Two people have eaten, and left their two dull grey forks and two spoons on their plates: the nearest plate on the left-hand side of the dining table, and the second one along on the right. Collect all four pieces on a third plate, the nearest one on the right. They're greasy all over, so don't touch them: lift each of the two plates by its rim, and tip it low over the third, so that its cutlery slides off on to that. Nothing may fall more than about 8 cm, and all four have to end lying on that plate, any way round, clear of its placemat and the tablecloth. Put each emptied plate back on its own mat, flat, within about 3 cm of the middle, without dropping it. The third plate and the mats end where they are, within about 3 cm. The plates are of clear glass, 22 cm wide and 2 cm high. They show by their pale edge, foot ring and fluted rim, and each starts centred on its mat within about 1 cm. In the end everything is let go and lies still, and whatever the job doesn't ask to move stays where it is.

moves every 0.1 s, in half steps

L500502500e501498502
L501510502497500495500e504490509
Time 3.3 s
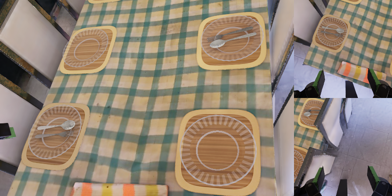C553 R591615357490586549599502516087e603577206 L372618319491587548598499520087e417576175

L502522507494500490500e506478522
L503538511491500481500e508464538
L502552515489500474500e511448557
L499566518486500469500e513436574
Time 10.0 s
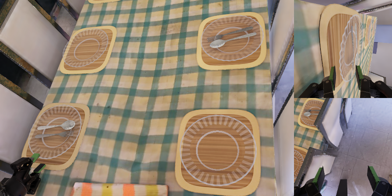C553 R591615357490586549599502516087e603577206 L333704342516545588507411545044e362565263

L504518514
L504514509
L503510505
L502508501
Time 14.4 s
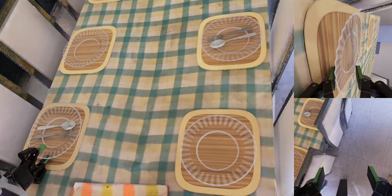C553 R591615357490586549599502516087e603577206 L335707351516548586508412547044e362568268

L501498498500500500460
L501498498500500500460
L504494501502502501471
L504492501502502501486
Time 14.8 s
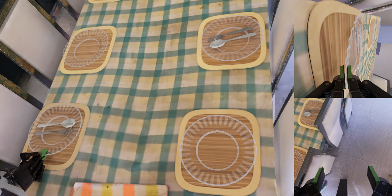C553 R591615357490586549599502516087e603577206 L334707351516548586507412548007e362568268

L504492501502502501493
L504490499502502501493
L504490499502502501493
L505478497508502500493
L505468497515502498493
L508452494524504496493
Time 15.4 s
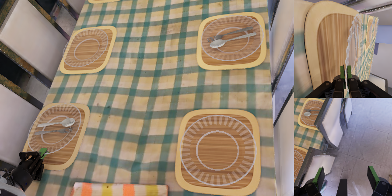C553 R591615357490586549599502516087e603577206 L334705351516545588506411544006e362568267

L512442487528506495493
L524434480532512496495
L536426475536516498500
L558418472537526496500
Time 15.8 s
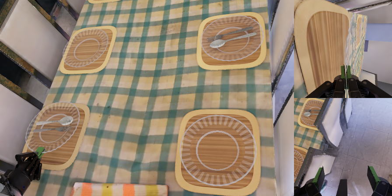C553 R591615357490586549599502516087e603577206 L336700350520533592504406533004e360568265

L573416468535534495500
L591426463526540497496
L601436459519544499496
L584446467515536500496
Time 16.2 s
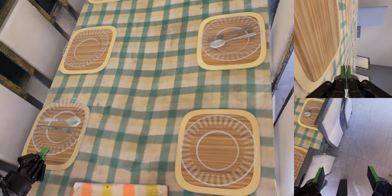C553 R591615357490586549599502516087e603577206 L346695346537524589507403524004e358568263

L588448466510536501496
L593448464508540502496
L586450468508536502496
L596448469508538500496
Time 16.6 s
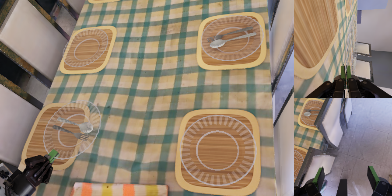C553 R591615357490586549599502516087e603577206 L356694342552524582511403522004e358568263

L604448469506542500496
L599448472506540500496
L606448471506542500495
L611448473504542499496
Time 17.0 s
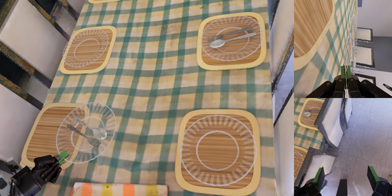C553 R591615357490586549599502516087e603577206 L366694340564525573515403520004e360567264

L605450473504540499496
L609452472504542499496
L612452469503544497496
L606454469503540497496
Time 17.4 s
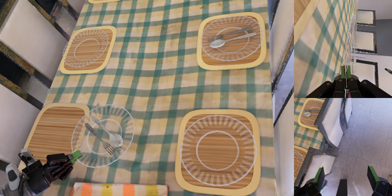C553 R591615357490586549599502516087e603577206 L381694338578525558520403516004e362567267

L610454470503542497496
L612456469501542498496
L608456470501542498496
L610458470500542500496
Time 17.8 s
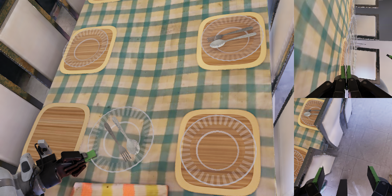C553 R591615357490586549599502516087e603577206 L395693336587525543522403511004e365567270

L610462468499542502496
L606464469497542503496
L602468470496540505496
L591468471496536505496
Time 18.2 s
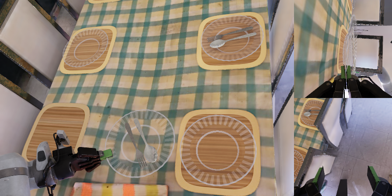C553 R591615357490586549599502516087e603577206 L408693335592527528525404508004e369566273

L576468471499532504496
L563468474499528504496
L544468475499522502496
L537470477499520502496
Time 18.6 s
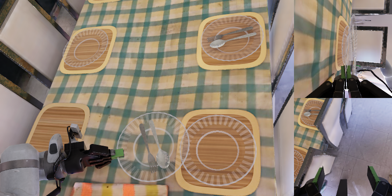C553 R591615357490586549599502516087e603577206 L418693334594529517529404505004e373565275

L531470478499518502496
L531470479498516501496
L531470479497516503496
L531470479497516503496
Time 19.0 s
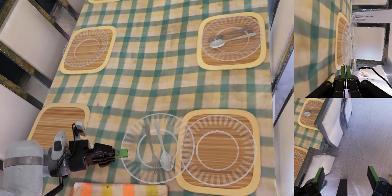C553 R591615357490586549599502516087e603577206 L422693333594531512530405504004e374565275

L529468479498516501496
L529468479499514502496
L522468479499512502496
L516470480498510501496
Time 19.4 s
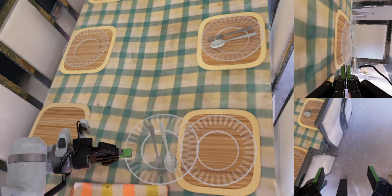C553 R591615357490586549599502516087e603577206 L424693333594532509532405503004e376565276

L512468478498508499496
L508468477498508499496
L508468477498508499496
L508468477498508499496
L508468477498508499496
L508468477498508499496
L508468479498508499496
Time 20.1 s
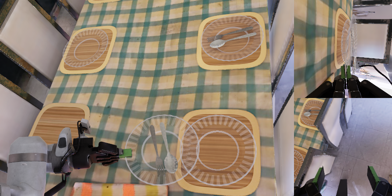C553 R591615357490586549599502516087e603577206 L425693333594532508532405503004e376565276

L509468482501506498496
L507474483
L507480483
L504484485
